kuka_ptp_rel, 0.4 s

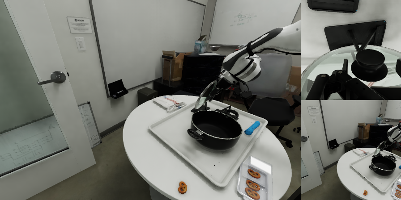R joints -28 69 1 -69 46 152 -64, 735 -330 127, 45 14 -88, 0 99 15, 80. Camera 476 533 532, 62 -63 -47, -71 -70 -1

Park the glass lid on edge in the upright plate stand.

PTP_REL {A1 0.04, A2 0.01, A3 -0.05, A4 0.05, A5 -0.04, A6 -0.07, A7 0.09}
GRIP(80.1)
